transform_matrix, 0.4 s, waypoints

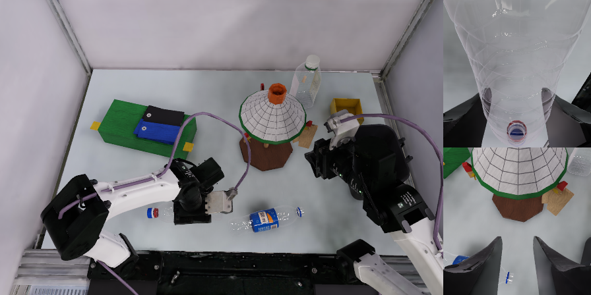R 230 -188 279, 82 41 -41, 45 -89 1, 37. L 152 147 52, 5 -8 -100, -100 -5 -5, 53. Camera -180 27 983, 51 2 -86, 2 -100 -1
right matrix: 0.361 0.451 0.816 0.230 0.189 -0.893 0.409 -0.188 0.913 0.007 -0.408 0.279; gripper: 0.037
left matrix: 0.050 -0.998 0.049 0.152 -0.996 -0.053 -0.076 0.147 0.078 -0.045 -0.996 0.052; gripper: 0.053

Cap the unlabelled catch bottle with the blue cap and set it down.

left matrix: -0.002 -1.000 0.004 0.142 -1.000 0.002 0.001 0.163 -0.001 -0.004 -1.000 0.020; gripper: 0.013
